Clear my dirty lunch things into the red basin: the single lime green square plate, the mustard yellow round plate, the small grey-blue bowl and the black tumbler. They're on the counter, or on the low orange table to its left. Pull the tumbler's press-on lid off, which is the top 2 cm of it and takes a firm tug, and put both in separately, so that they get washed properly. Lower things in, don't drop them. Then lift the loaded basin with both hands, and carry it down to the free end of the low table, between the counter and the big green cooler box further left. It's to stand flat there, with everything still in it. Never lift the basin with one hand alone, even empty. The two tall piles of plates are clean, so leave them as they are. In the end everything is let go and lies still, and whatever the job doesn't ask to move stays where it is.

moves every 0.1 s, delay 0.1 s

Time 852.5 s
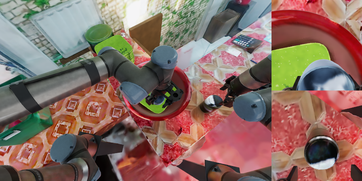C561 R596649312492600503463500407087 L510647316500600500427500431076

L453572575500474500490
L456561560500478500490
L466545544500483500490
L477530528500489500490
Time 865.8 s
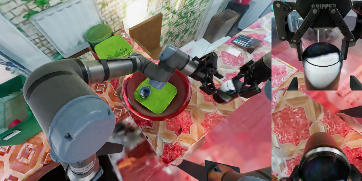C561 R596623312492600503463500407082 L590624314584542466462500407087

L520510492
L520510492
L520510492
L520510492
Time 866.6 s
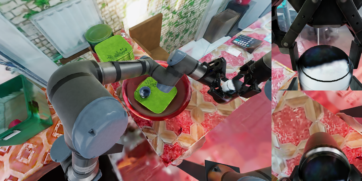C561 R596623312492600503463500407082 L599629311584542466462500407087

L506503497
L504502498
L502501499500500500460
L501500499500500500460
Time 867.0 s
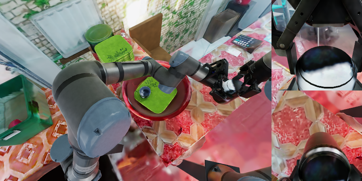C561 R596623312492600503463500407082 L600630310584542466462500407087

L501500500500500500460
hold
L500500500500500500460
L500500500500500500460
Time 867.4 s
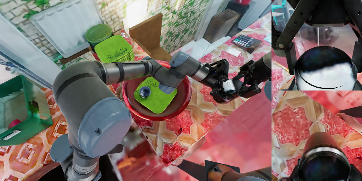C561 R596623312492600504463500407082 L600630310584542466462500407085

R500495500 L500500500500500500460
R500490500
R500485500
R499481500
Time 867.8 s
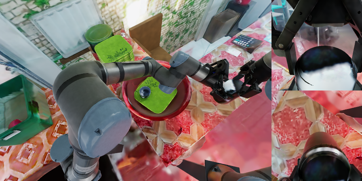C561 R596622312492600503463500407082 L601629310584542466462500407085

R499479500
R499479500
R500479500
R500479500
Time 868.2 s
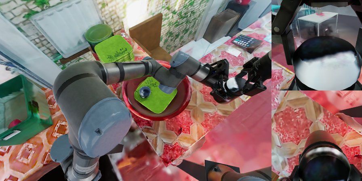C561 R596616312492600503463500407082 L601630310584542466462500407085

R500477500 L498494501
R500474500 L497488501
R500466500 L493476502
R500459500 L488464503
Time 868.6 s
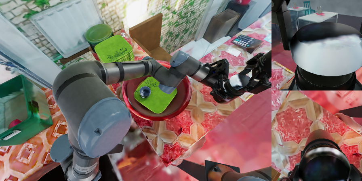C561 R596610312492600504463500407082 L600628310584542466462499407085

R500449500 L480453505
R500441500 L473444507
R500435500 L466439509
R500431500 L462435510
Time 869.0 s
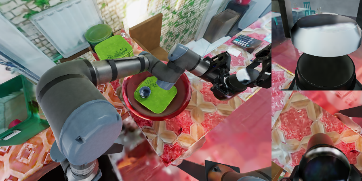C561 R596599312492600504463500407082 L595617312584542466462499407085

R500446500 L469449507
R500463500 L478464505
R500479500 L487479502
R500490500 L494489501
